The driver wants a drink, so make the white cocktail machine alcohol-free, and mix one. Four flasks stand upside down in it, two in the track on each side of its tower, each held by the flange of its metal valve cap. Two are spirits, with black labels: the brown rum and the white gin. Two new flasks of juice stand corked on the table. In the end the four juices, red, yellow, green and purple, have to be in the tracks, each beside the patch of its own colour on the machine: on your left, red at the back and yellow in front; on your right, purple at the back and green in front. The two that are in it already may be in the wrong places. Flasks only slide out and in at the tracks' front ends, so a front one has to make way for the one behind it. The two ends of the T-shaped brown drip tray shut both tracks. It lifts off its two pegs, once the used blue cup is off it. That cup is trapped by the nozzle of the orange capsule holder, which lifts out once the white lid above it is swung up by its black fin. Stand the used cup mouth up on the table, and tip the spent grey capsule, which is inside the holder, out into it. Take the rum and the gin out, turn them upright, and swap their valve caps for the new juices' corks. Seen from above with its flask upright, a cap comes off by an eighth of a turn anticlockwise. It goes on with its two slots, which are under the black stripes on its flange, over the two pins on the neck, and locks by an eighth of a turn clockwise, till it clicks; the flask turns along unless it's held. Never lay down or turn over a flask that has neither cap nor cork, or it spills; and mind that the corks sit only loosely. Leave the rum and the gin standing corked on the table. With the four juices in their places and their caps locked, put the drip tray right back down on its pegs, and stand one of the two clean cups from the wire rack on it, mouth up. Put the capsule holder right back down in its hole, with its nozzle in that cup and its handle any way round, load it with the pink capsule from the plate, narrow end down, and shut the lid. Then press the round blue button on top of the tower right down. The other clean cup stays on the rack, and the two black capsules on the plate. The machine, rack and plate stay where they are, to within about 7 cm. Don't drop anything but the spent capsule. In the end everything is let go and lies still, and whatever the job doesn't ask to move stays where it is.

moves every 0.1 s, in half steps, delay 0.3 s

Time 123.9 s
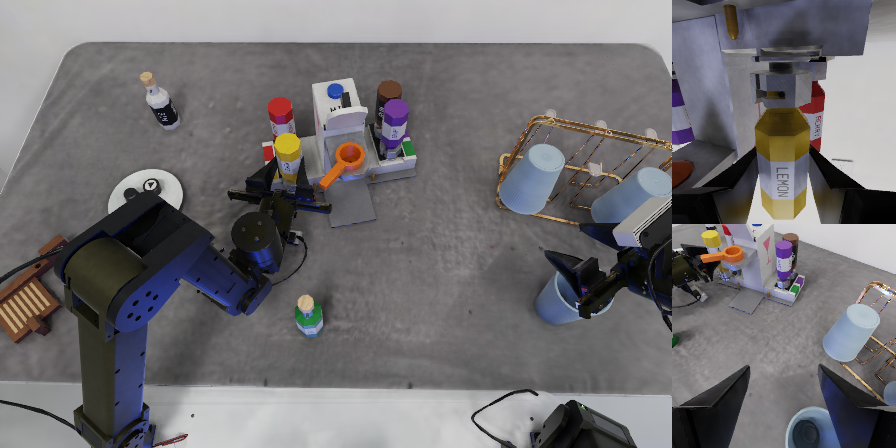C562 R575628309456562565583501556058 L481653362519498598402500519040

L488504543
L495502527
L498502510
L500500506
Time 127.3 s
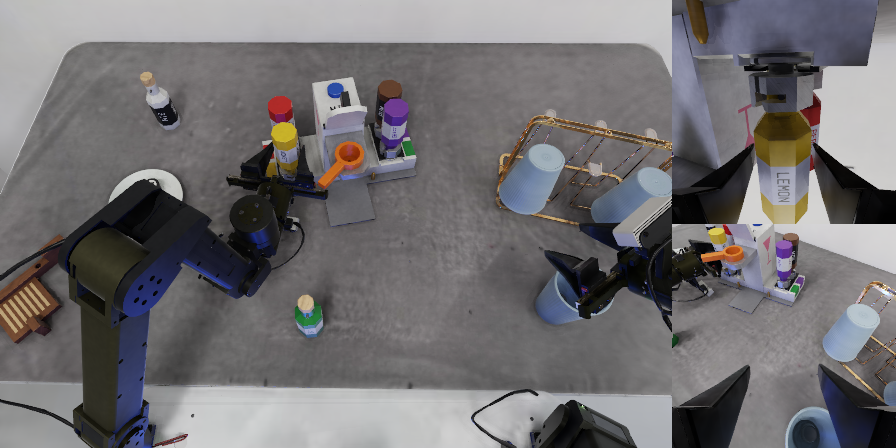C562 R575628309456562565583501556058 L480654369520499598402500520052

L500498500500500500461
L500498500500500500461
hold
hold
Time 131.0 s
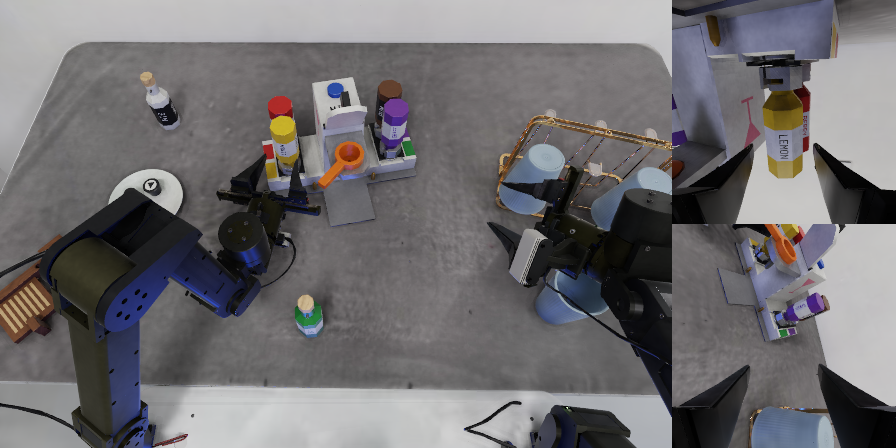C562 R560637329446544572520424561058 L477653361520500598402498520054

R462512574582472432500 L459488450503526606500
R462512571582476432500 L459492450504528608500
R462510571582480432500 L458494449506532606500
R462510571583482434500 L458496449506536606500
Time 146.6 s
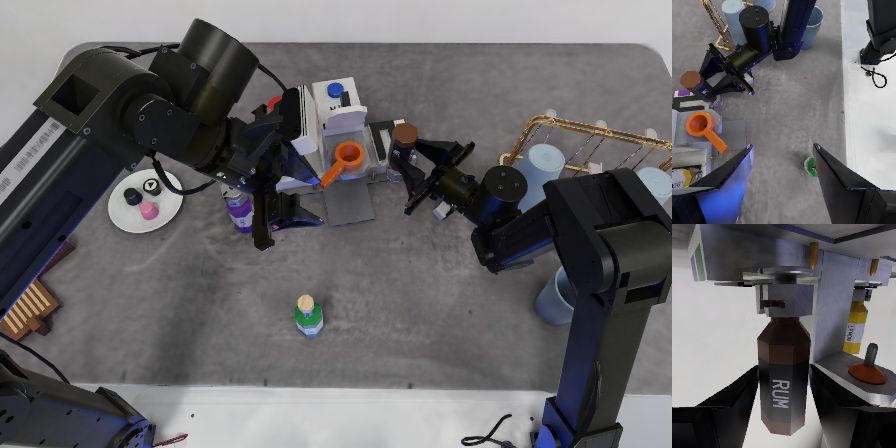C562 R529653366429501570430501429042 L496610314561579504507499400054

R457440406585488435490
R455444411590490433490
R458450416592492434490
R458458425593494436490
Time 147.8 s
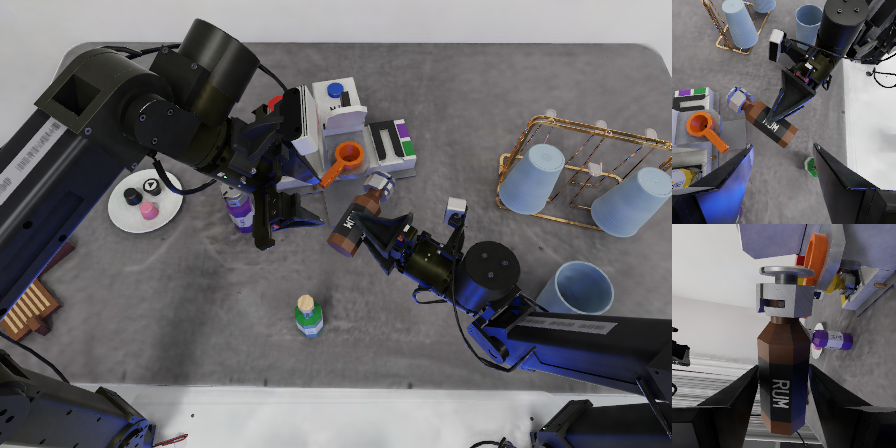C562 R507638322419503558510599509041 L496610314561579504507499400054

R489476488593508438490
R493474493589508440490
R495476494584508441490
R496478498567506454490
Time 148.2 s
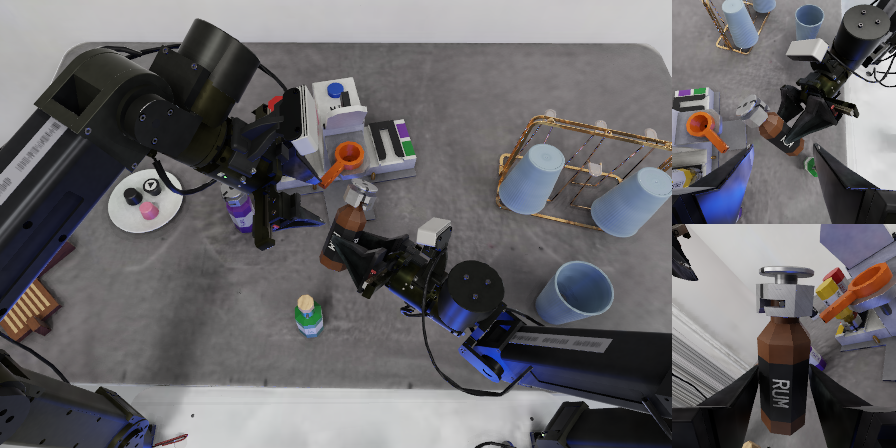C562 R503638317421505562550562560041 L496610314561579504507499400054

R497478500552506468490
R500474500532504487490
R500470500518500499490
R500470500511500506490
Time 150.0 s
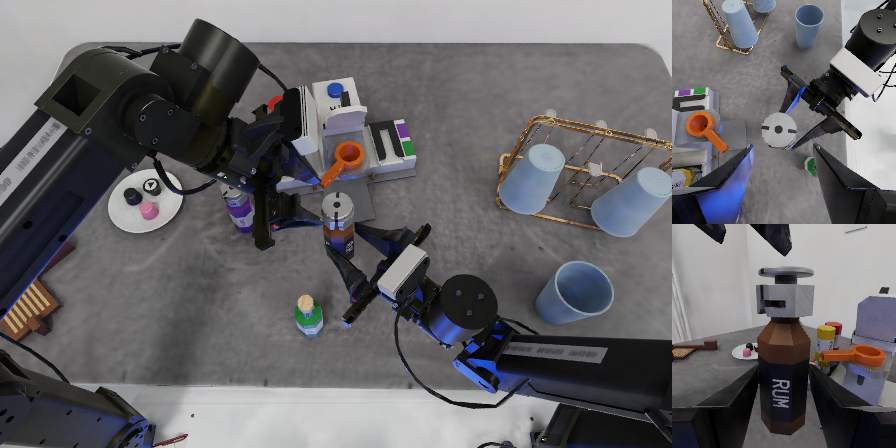C562 R502635316425501567567501575041 L496611314561579503506499400054

L531524493500510494500
L530524497
L517512498
L507502499
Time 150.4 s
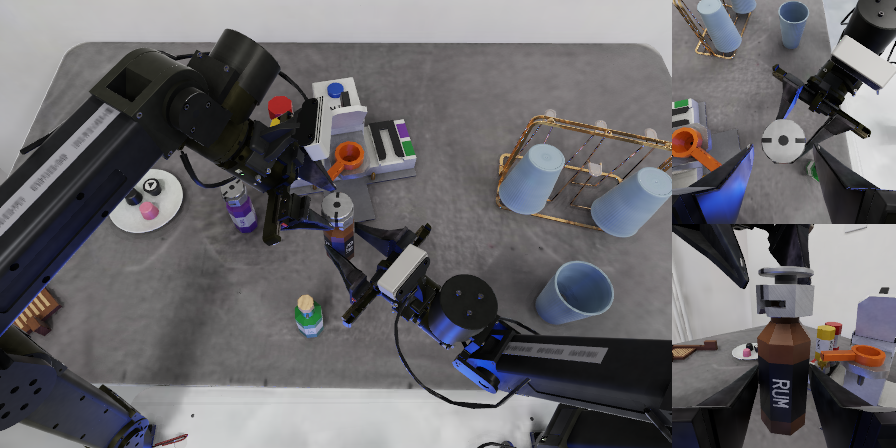C562 R502635316425501567567501575041 L500618315562578493494496400054

L501498499499498499460
L501496499499498499460
L501496499499500499461
L500496500499500499462
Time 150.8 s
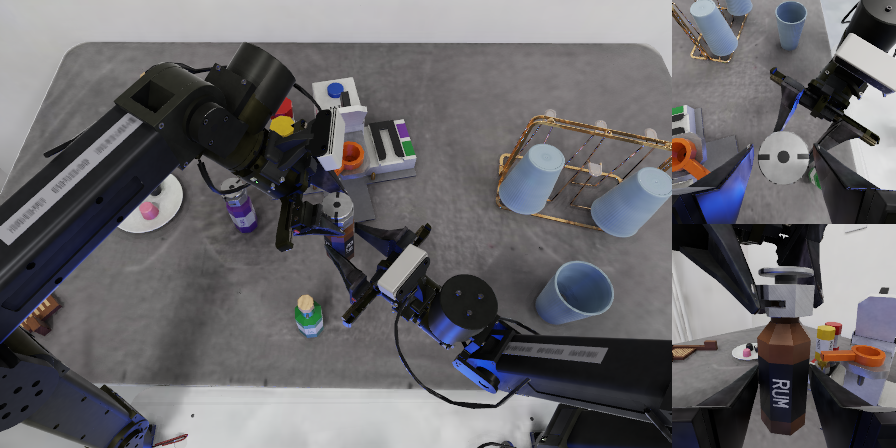C562 R502635316425501567567501575041 L503620315563577492492497400047

L500496500499500499462
L500498497499500499462
hold
hold
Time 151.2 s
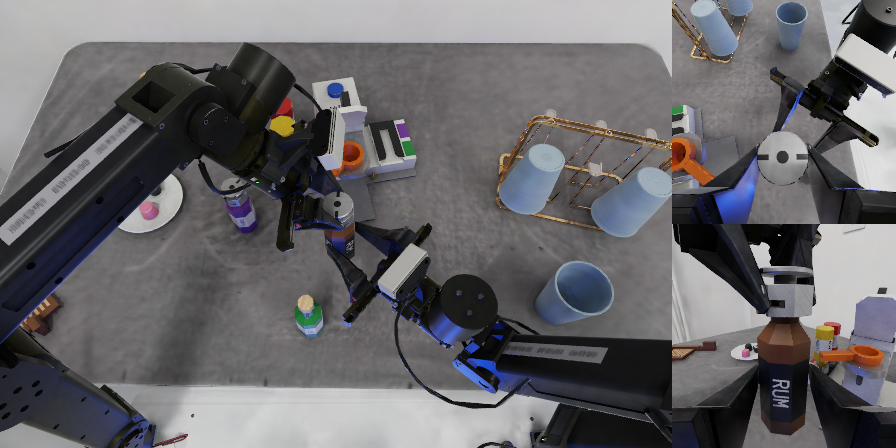C562 R502635316426500567567501574041 L503620315563577492492496400039

L500498500497478500490
L501498501497456500490
L501498504499442501490
L504498507499436501490
L503498509496434501490
L501498507494434500490
L501498507496434498490
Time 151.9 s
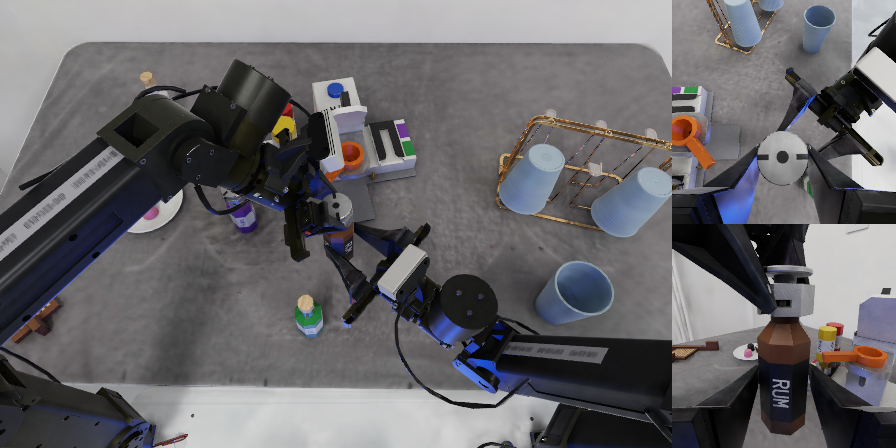C562 R501635316425500566566501575041 L503620315563577505514496401039

L500498506497434500490
L500498506497440500490
L500498506497448500490
L500498503499470499490
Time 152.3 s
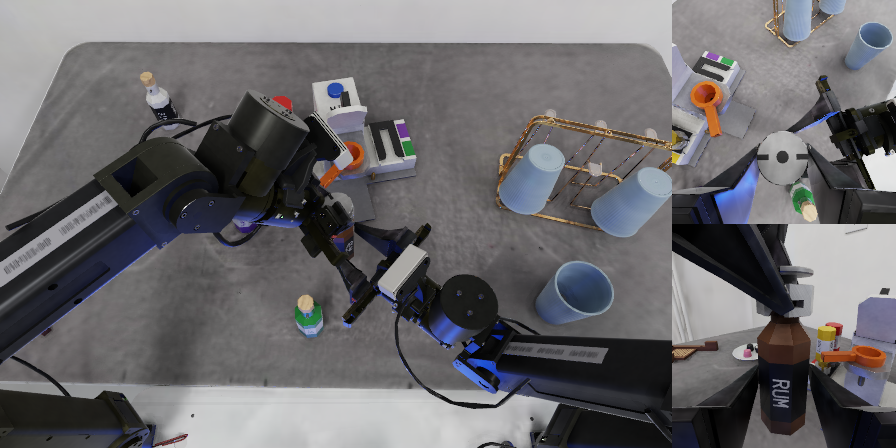C562 R502635316425500566566501575041 L503620316553579531556495417039

L500498506500484497490
L500484508502490496490
L500472508500492497490
L500464508502492496490
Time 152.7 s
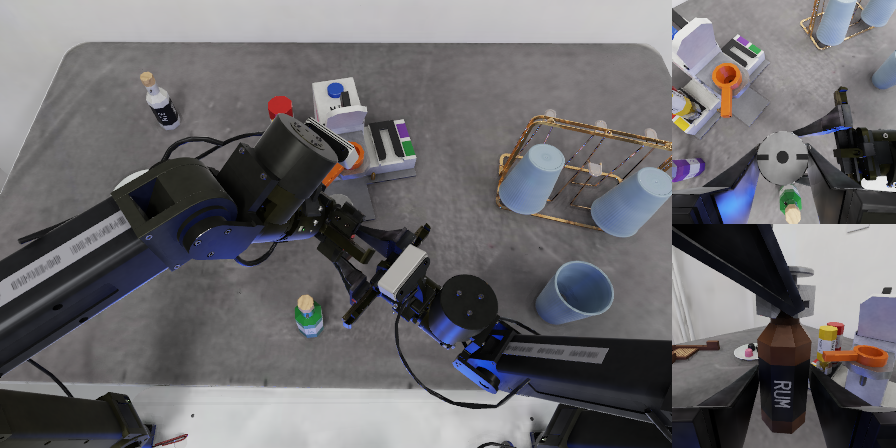C562 R501635316425500566566501575041 L503620316543580541574495433039

R501508501 L498462510502492496490
R501516501 L500470511504492496490
R504522502496502493490 L501478510506494495490
R504524502496502493490 L502480511506494495490
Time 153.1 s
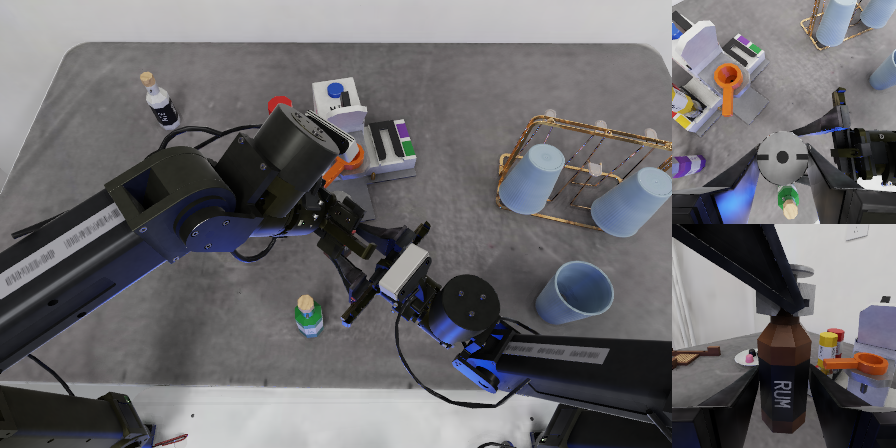C562 R501632316424497565565501576041 L502618315542582540574494433039

R503522503496502493490 L501480513507494493490
R503518503496502496490 L501478513507494493490
R503516503496502496490 L504476513507494493490
R503514503 L502478511507494493490
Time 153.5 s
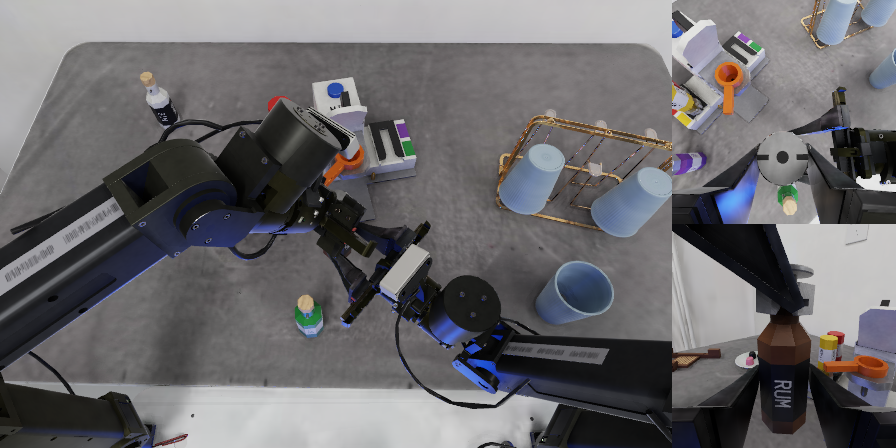C562 R501632315424496565565501576041 L502617315541582539575494434039

R503514503496502496490 L502478511507496493490
R503516500496500496490 L504482510506496495490
R503518500495500494490 L504484510506498495490
R500518500495500494490 L503488509504498496490
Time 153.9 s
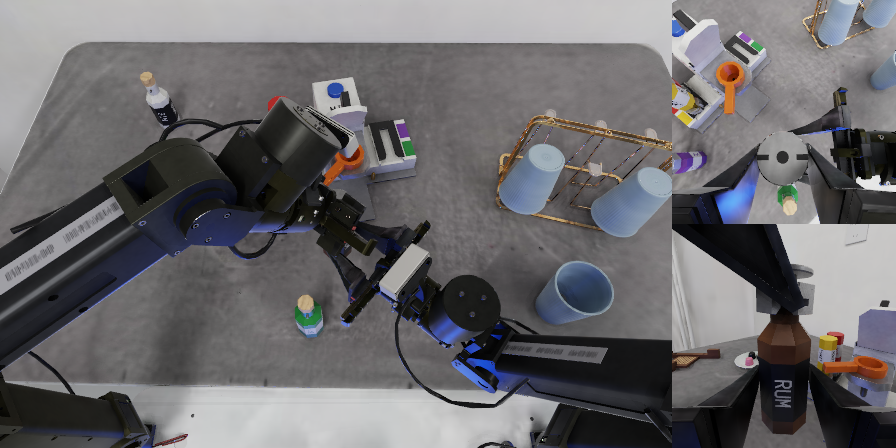C562 R501632316425496566566501575040 L502617315541582540576494435039

R499522499495500494490 L501492504
R499524496493498493490 L501496504
R499524496492498494490 L501496504
R497526497492498494490 L500496503
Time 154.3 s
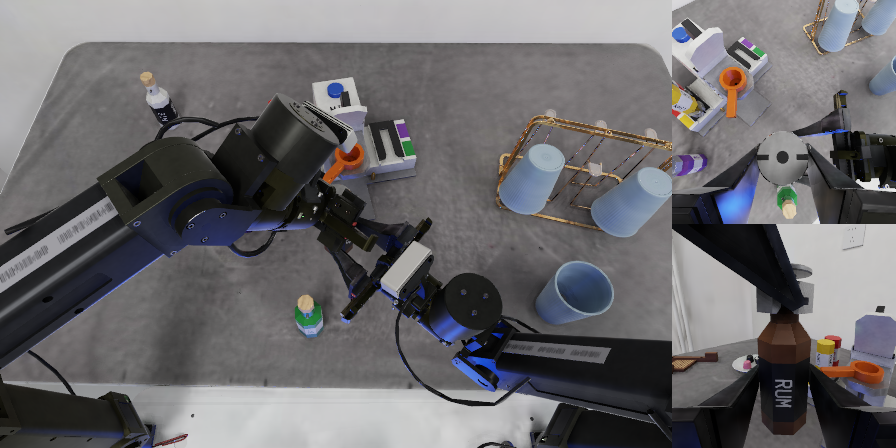C562 R501630316425494566566500575040 L502615316542581541576494435039

R496526496493498493490
R497526494493498493490
R497526494492498494490
R497526494492498494490
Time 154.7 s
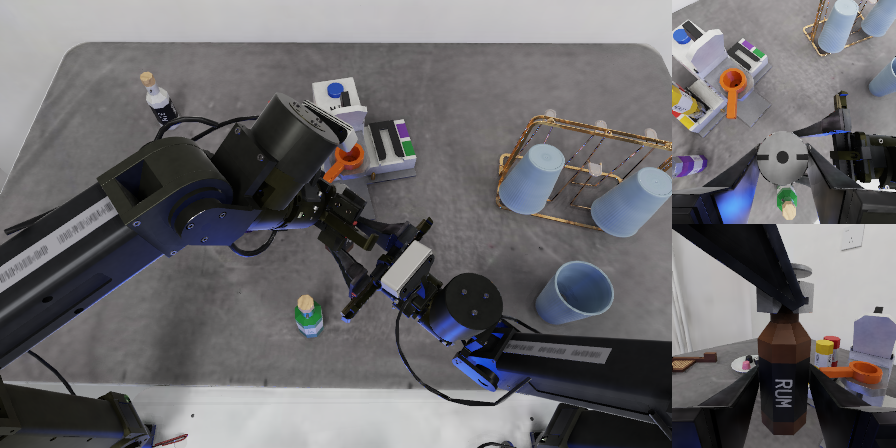C562 R501630317426494567567500574040 L502615316542581542576494435039

R496524496493496493490
R496524496493496493490
R496526493493496493490
R496526493492496494490
R496526493492496494490
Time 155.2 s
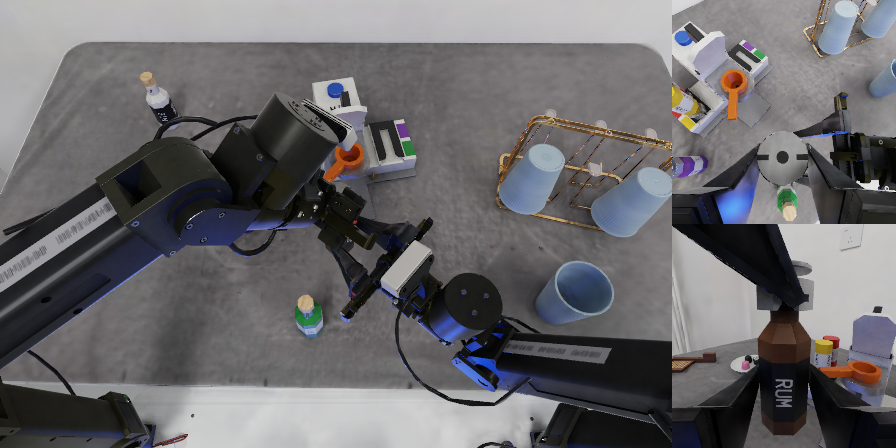C562 R502630317426494567567500574040 L503615317542580542576494436039

R496524493495496494490
R486462491509492513490 L495536486490506512490
R486446494513492517490 L495544483487506515490
R490464495508494512490 L498530486491504508490
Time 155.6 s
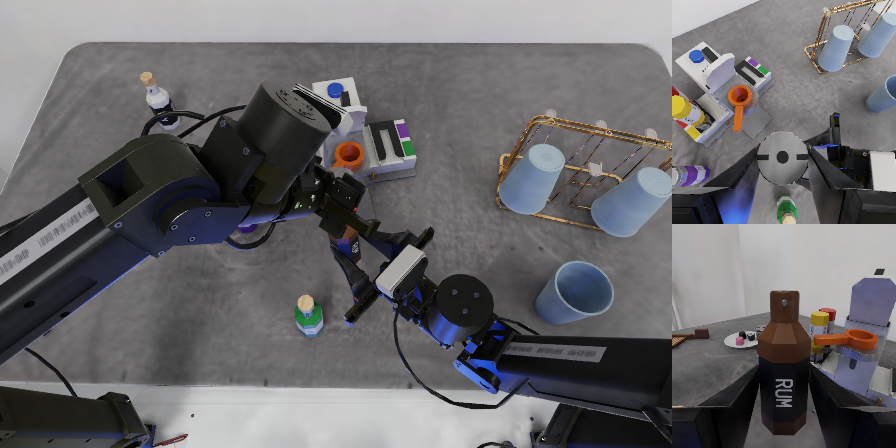C562 R504641317428508569569500572040 L503609319546575548577493437039

R496484496504498504490 L499514490496504504490
R499494499 L500506494
hold
hold
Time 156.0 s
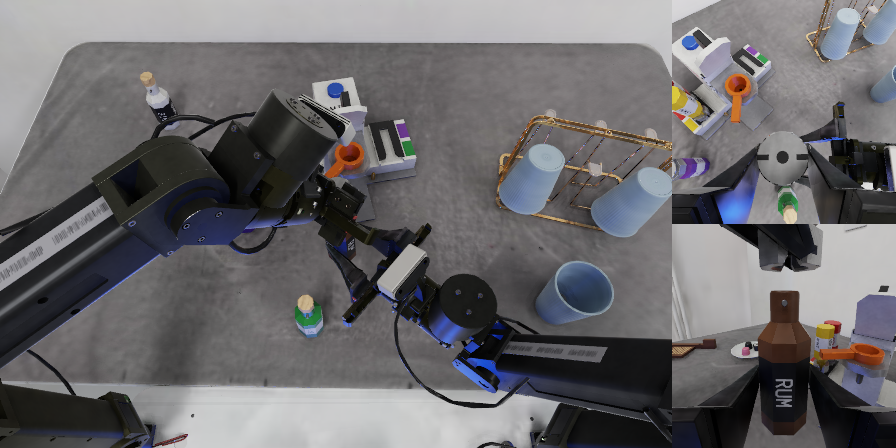C562 R502636316426501567567500574040 L502613318542579544577494437039

hold
hold
R521508519500514500490 L483490499501500499490
R542520537500526500490 L465482500504498499490
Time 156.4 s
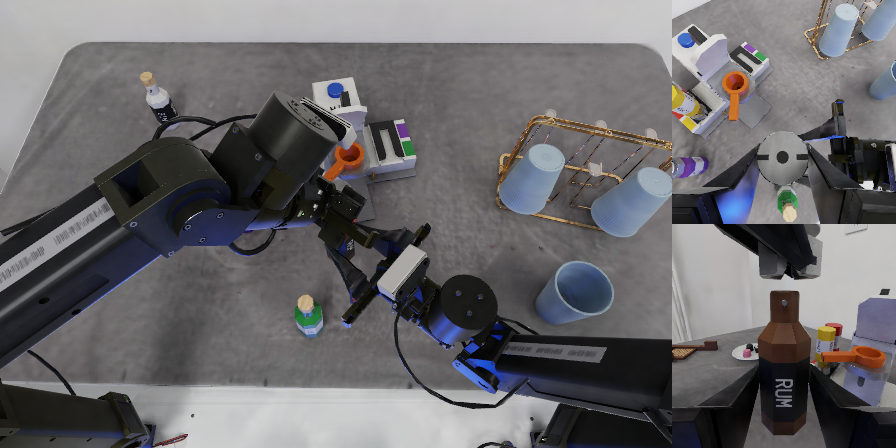C562 R502635316425500566566500575040 L502614317542580543577494436039

R567532563499542501490 L422496499507498496490
R581534578500552503490 L390518496510496496490
R586530587503552503490 L376526493512496495490
R584526591503550503490 L376524493514498492490
R577520595503544503490 L374524494514500492490
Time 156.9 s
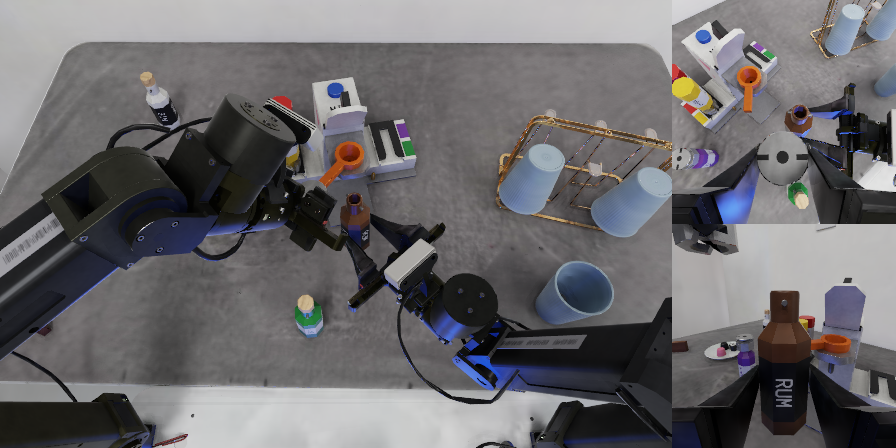C562 R510640324439501579579500561040 L492614316543578546578495437039

R574522595501540501490 L374524494516500494490
R570522596501536501490 L376526490516502494490
R570524599500536500490 L377526488517504495490
R566524600500532500490 L390524487516506496490
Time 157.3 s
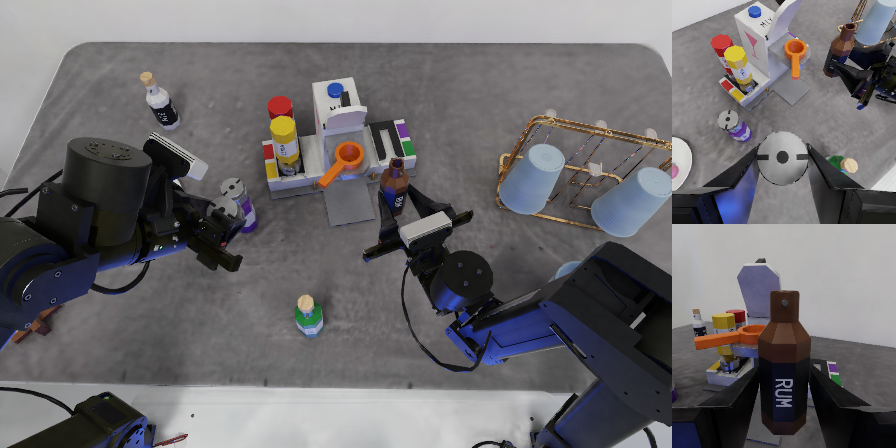C562 R525646342466499594594500534040 L465620315543573554581496441039

R564526599497530500490 L403522486513508496490
R563530597496530498490 L433516486510510496490
R563530600496530498490 L455510487510510496490
R564534599496530498490 L485502492507508496490
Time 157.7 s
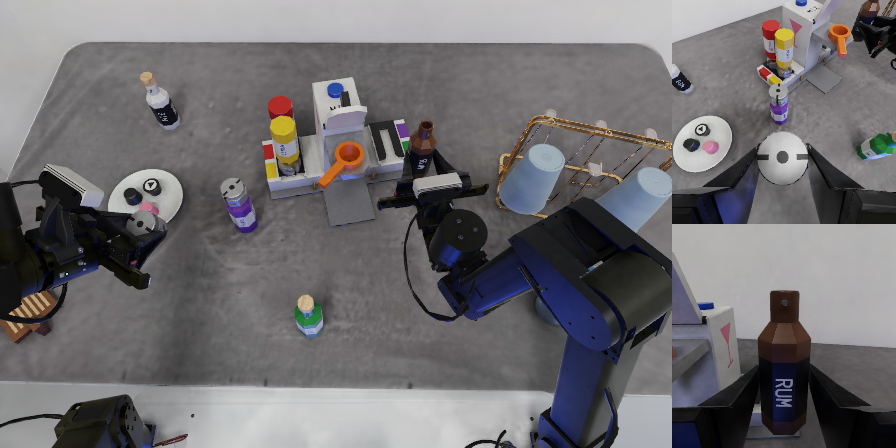C562 R538649363489497599599501511040 L439625314542566562584498445039

R563534597494530500490 L502500496504506496490
R567538593494532500490 L509498497502504496490
R570538593494534500490 L507498496
R576546582494538500490 L507498496
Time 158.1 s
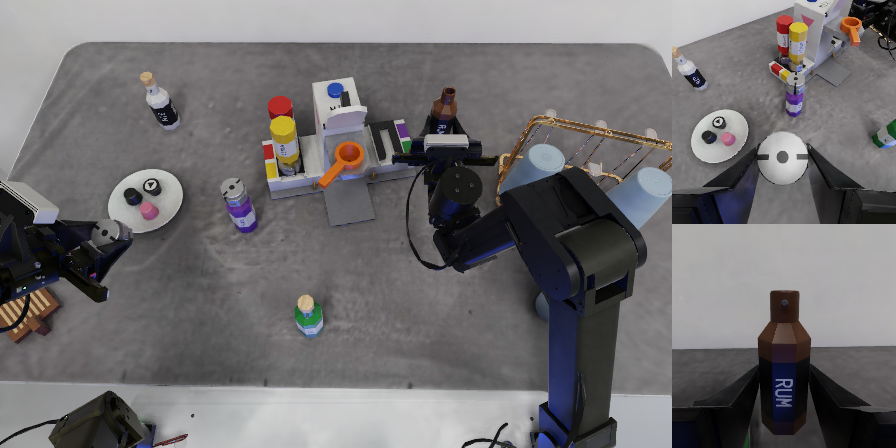C562 R550652383509497600600501491040 L430627313544564564582500443039

R579548574493540501490 L506498497
R572550551492538500490 L504498499
R560546532492532500490
R538548514494520500490
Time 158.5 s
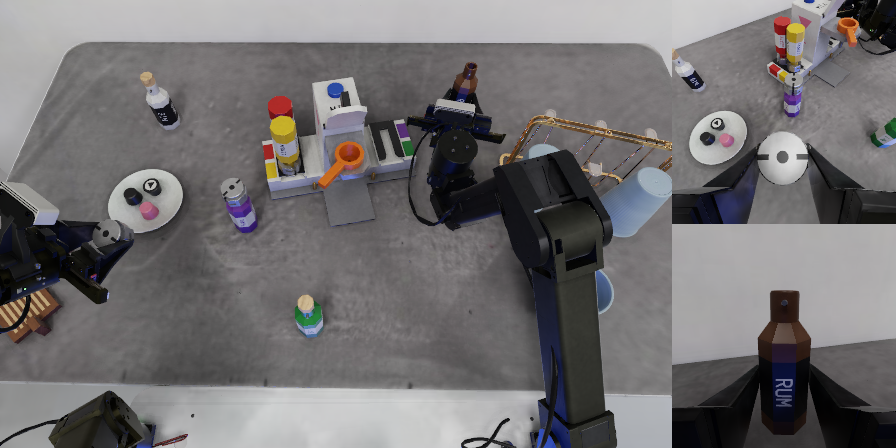C562 R563657401531496595595502469040 L430627313545563563582500442039

R518548505494510500490
R506546500496504498490
R501540501
R503526500
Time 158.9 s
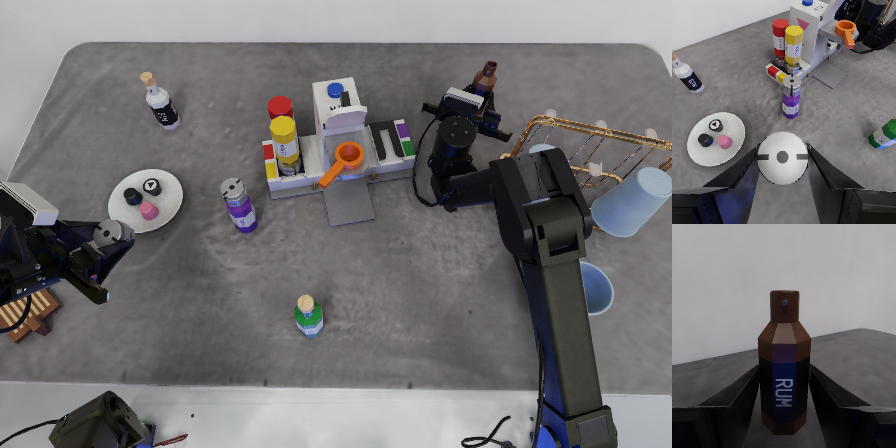C562 R574664407548498588588501452040 L431627313546562563581499442039

R501516499
R501508499
R501510499
R501510499
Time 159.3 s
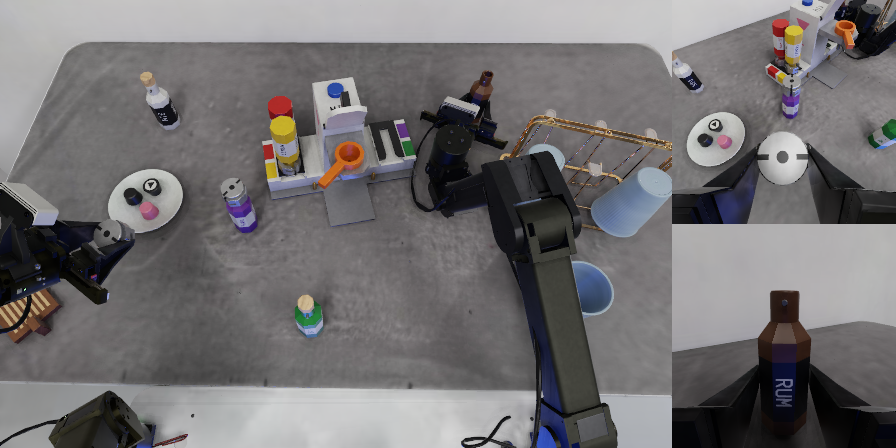C562 R574669407548499587587501452040 L431627312546562563581499442039

R501510499
R501508499
R501508499
R500506500
R500504500
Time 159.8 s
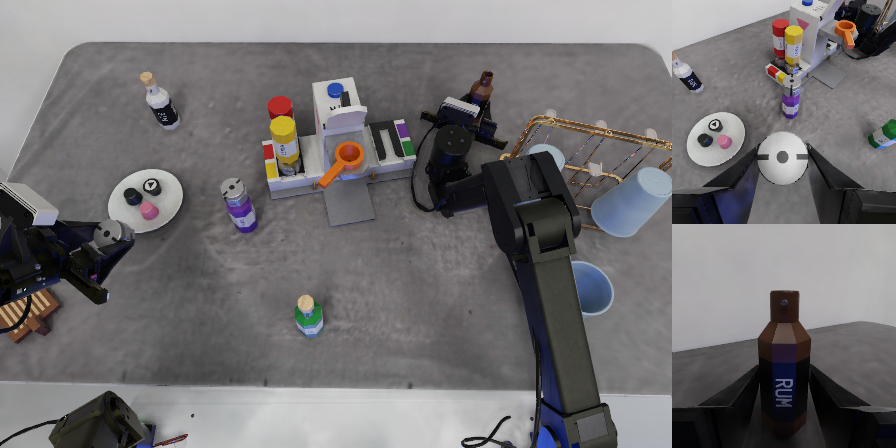C562 R574670407549498587587501451040 L431627312546562563581499442039

hold
hold
R500504500
R500504500
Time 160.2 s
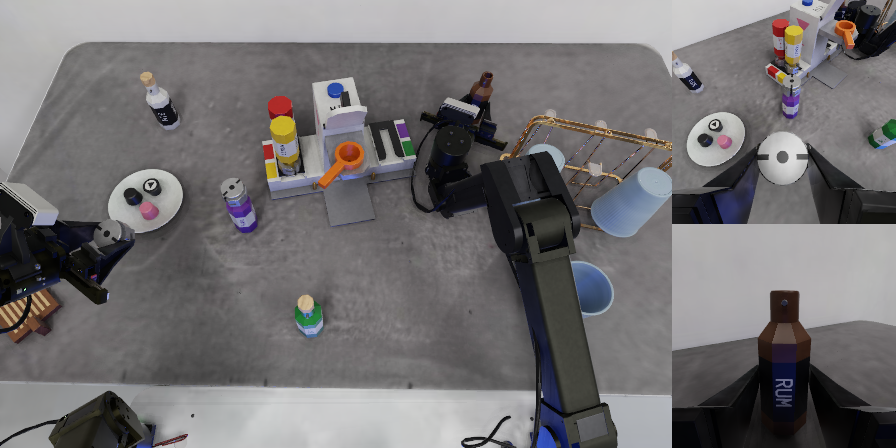C562 R574670407549499587587501451040 L431627312546562563581499442039

R500504500499500501521
R500504500500500500521
R500504500500500500518
hold
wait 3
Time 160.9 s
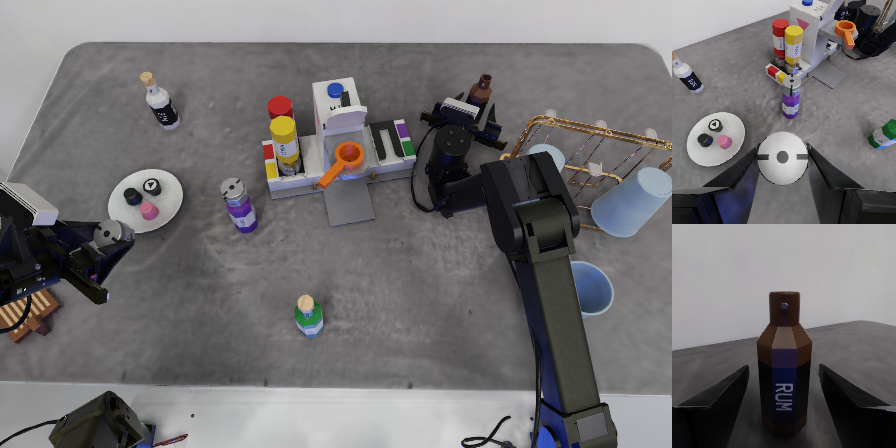C562 R574670407549499587587501451060 L431627312546562563581499442039

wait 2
R489492480494500503500
R478482458488500505500
R464468449488500508500
R460466448490498510500
R441472443490488507500
R422472439491478505500
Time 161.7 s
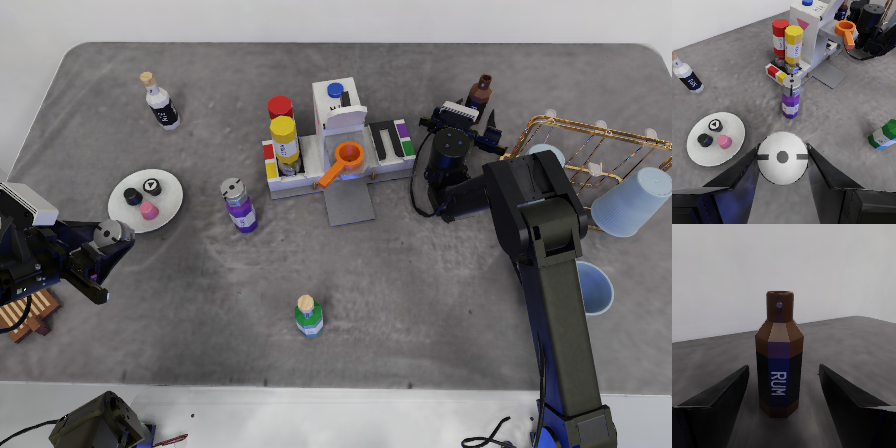C562 R572669402549504587587499451060 L431627312546562563581499442039

R399478433496466504500
R391486427497462503500
R390498425501456501500
R390502425504454502500
